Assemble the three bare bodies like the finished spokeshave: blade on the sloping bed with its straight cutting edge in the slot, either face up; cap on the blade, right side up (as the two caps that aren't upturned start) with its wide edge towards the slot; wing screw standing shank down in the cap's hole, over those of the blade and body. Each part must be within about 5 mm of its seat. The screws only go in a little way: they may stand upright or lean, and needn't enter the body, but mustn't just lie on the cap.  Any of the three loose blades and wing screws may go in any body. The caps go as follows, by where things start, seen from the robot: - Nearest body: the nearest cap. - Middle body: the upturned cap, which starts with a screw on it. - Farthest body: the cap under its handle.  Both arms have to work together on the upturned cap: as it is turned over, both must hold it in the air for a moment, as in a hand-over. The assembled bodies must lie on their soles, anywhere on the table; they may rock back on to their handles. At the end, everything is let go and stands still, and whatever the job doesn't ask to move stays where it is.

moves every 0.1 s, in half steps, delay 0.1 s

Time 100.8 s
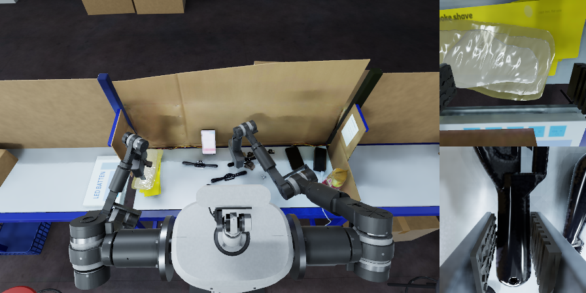C556 R520817428500600500527500404022e575757363 L399799407499600499501499400080e380775340

R535508422500542500490
R533508418500542500490
R531506422500540500490
R532510424498538501490
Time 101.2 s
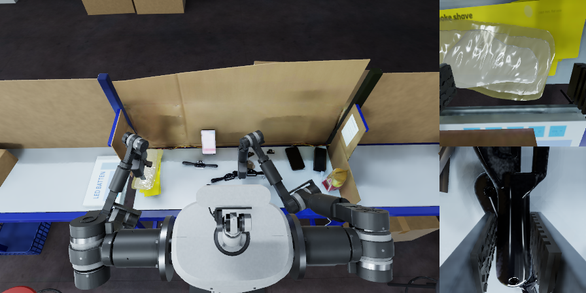C556 R528817412500600500495500400022e581770352 L399799407499600499501499400080e380775340

R522520443498528501490e525538455
R515528461500518500490e523526468
R511528482502508499490
R504524495
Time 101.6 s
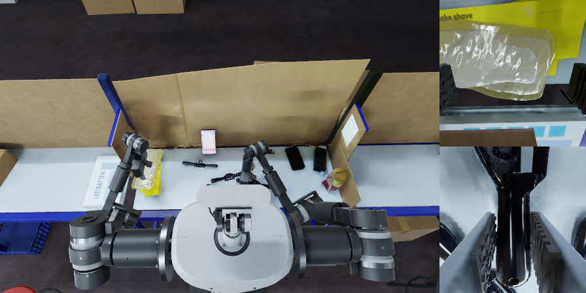C556 R532821402500600500477500403022e585778343 L399799407499600499501499400080e380775340

R501518497
R502510499
hold
Re507498508
